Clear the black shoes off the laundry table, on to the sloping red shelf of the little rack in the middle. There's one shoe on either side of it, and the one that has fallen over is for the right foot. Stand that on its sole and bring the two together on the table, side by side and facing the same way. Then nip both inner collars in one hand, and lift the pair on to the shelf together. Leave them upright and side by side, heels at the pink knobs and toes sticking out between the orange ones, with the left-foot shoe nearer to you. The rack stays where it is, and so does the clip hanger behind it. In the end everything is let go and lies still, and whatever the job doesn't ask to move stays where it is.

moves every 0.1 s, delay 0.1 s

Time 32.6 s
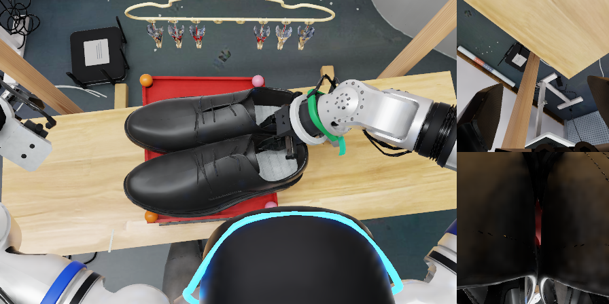C578 R510651289440580491508495400019e573595268 L416655297498597523436517425076e436600252

R492484510505501505490
R494488507504501504490
R496493504
R499497502
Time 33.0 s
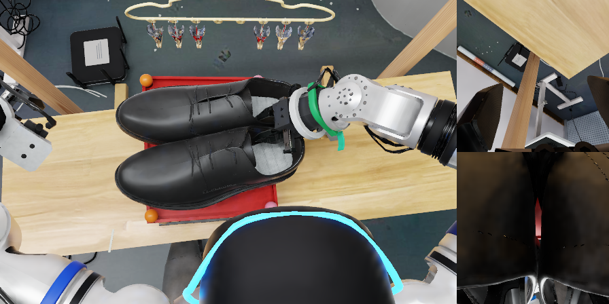C578 R508647291437577495507499400019e573594268 L416655297498597523436517425076e436600252

R500499501
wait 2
R498503501
R495507501500501499490
R489514502501502499490
R487518502501503498490
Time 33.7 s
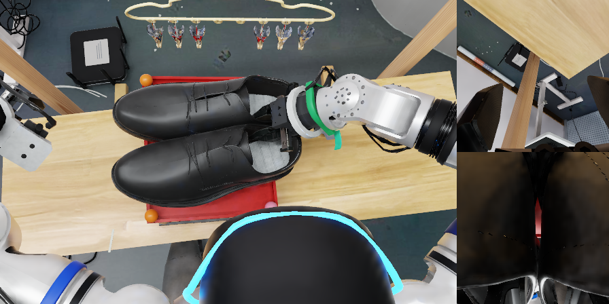C578 R507648292436577496507501400019e572595268 L416655297498597523436517425076e436600252

R491515501e487497509
R492511502e486493508
R493510501
R491511499
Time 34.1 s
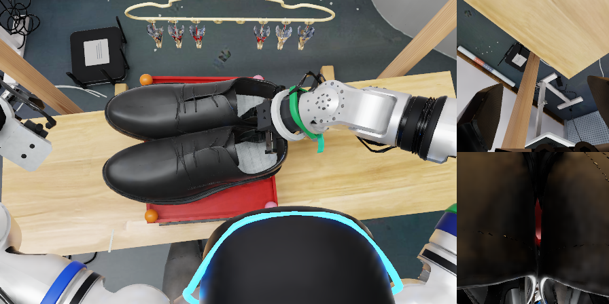C578 R502651292437577499505502400019e567594271 L416655297498597523436517425076e436600252

R493508499
R494506500
R495506500e490494504
R495507499e489493504
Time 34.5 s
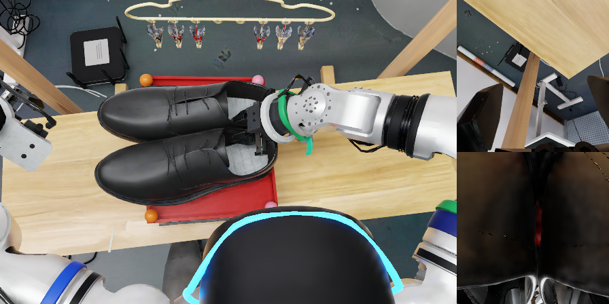C578 R499653292437577499504502400019e564595273 L416655297498597523436517425076e436600252

R497507499
R500507500
R501506501
R500504501
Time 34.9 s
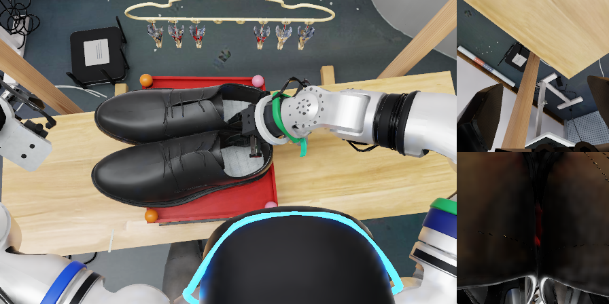C578 R498654292437578498504501400019e562594274 L416655297498597523436517425076e436600252

R501504499
R502503499
R502503499e497496500
R502503499
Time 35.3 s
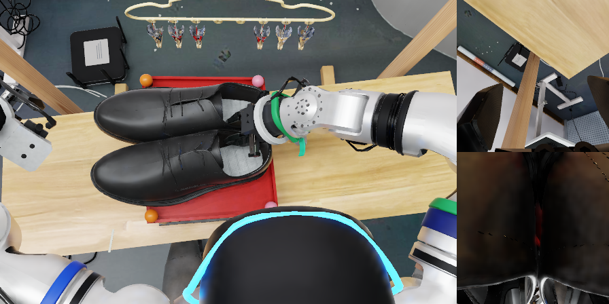C578 R497655292437577499504502400019e561594274 L416655297498597523436517425076e436600252

R502503499
R501502500
hold
hold
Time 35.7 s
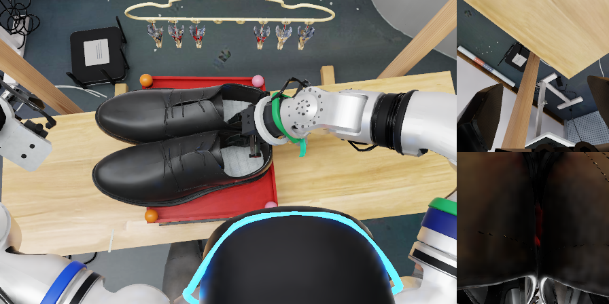C578 R498655292437578498504501400019e561593274 L416655297498597523436517425076e436600252

hold
hold
hold
R500501500
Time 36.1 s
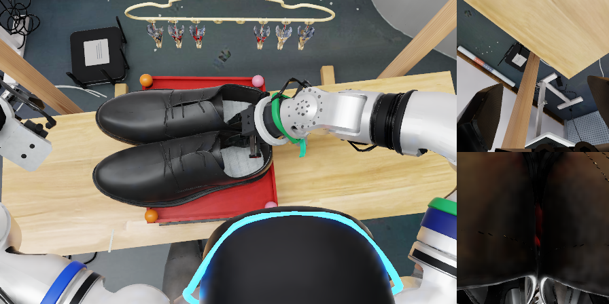C578 R498655292437578498504501400019e561593274 L416655297498597523436517425076e436600252

R500503500
R500502500500501500523
R500502500500501500523
R502503500500501499519
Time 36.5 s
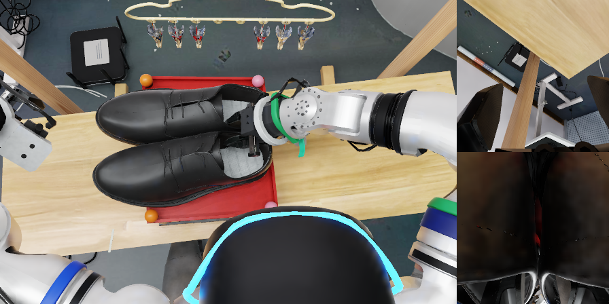C578 R496654292435576499504503400031e561593274 L416655297498597523436517425076e436600252

R509511497497501495500
R509512496497501495500
R509512496497501495500
R507510497498500496500
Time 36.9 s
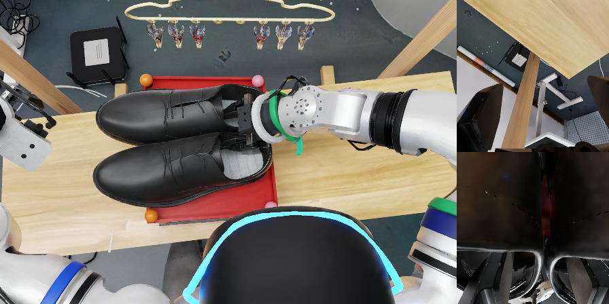C578 R496654293435576500504504400041e561593274 L416655297498597523436517425076e436600252

R508505497498500497500
R508500498
R512491499
R514485499e508482492
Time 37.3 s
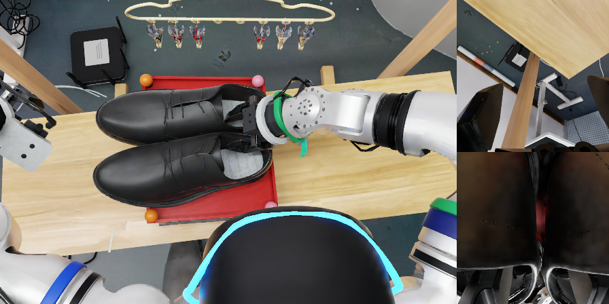C578 R498654292436577500503502400041e562592273 L416655297498597523436517425076e436600252

R523479499500502500506e514478486
R528479497499504500506
R535482497498508500518
R533486496498509499515
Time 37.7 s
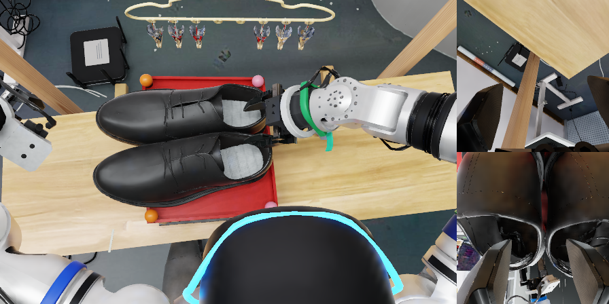C578 R507646294436577504499504400050e567586268 L416655297498597523436517425076e436600252

R529490497498509499508
R523494497498508499514
R519497498498507500514
R517498498498506500508
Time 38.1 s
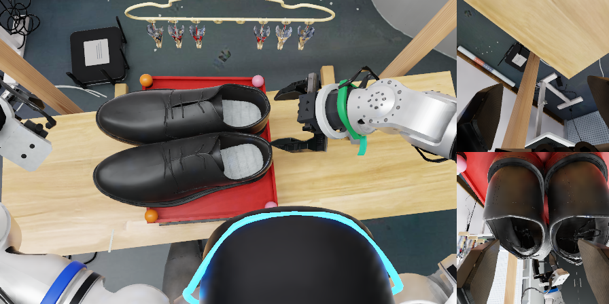C578 R517642294437577510488503401070e575583261 L416655297498597523436517425076e436600252

R514498499499505500500
R511498499499504499500
R508499499499503499500
R508500499499503499505
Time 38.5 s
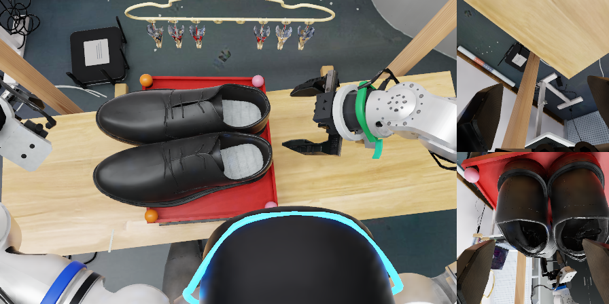C578 R521640294438577514482503402074e578582257 L416655297498597523436517425076e436600252

R508500499499503500505
R508499499499503500500
R506500499
R504501499
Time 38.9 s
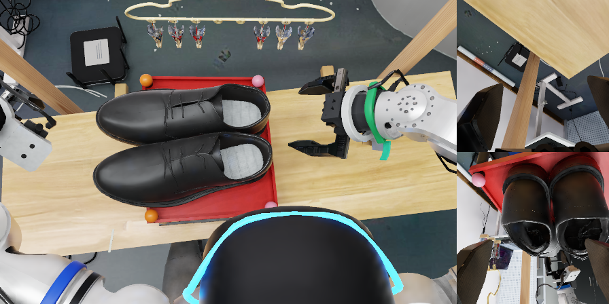C578 R524639294438577516478503402079e579582255 L416655297498597523436517425076e436600252

R502502499
R501502500
R501502500
R501502500
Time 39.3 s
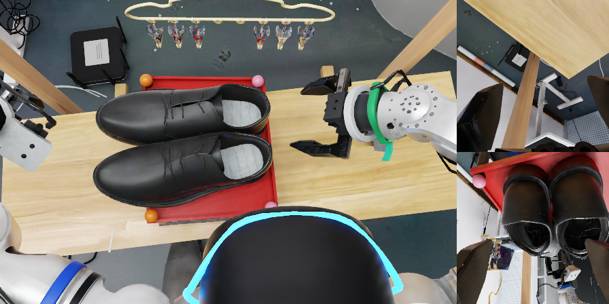C578 R524639294438577516478502403079e580582255 L416655297498597523436517425076e436600252

hold
hold
hold
hold
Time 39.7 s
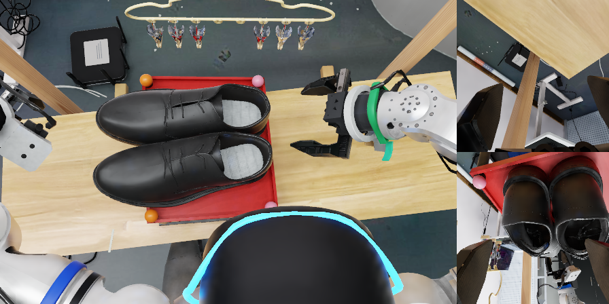C578 R524639294438577516478502403079e579582255 L416655297498597523436517425076e436600252

hold
hold
hold
hold
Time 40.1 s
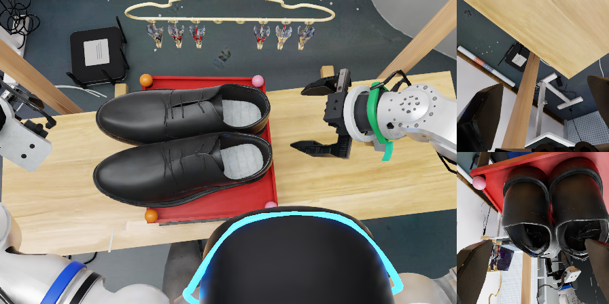C578 R525640294439577516478502403079e579582255 L416655297498597523436517425076e436600252

hold
hold
hold
